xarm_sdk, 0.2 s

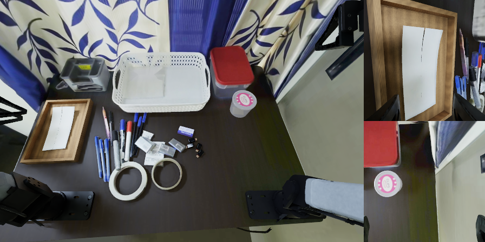R 270 -355 306, 46 1 -89, 1 -100 0, 98. L 239 449 95, 28 -60 -74, 5 -77 64, 49. Camera -18 -31 515, 48 -1 -88, 0 -100 0
right.set_servo_cartesian([269.9, -355.4, 305.8, -179.8, -27.4, 0.3])
right.set_gripper_position(850)
left.set_servo_cartesian([238.5, 449.3, 94.7, 139.3, -10.6, 12.9])
left.set_gripper_position(421)

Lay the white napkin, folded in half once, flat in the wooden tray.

left.set_servo_cartesian([238.1, 446.4, 104.8, 138.3, -11.6, 13.4])
left.set_gripper_position(430)
